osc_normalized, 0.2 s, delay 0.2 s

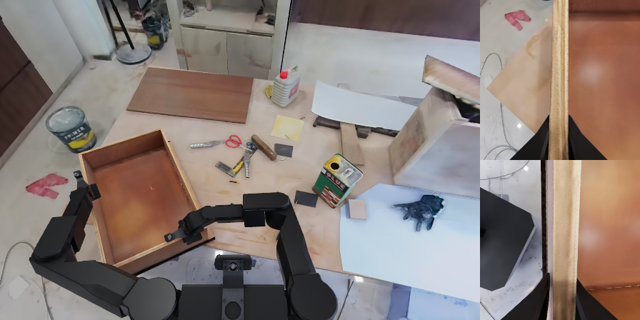R 305 209 131, -3 36 -93, 88 45 14, 21. L 498 659 154, 47 32 -82, 46 -89 -8, 15. Camera -88 -12 1278, 57 -1 -82, 0 -100 1

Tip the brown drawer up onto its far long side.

[0.013, -0.034, 0.037, 0.080, 0.061, 0.009, 1.00, 0.022, -0.063, 0.117, 0.072, 0.033, 0.003, 0.86]
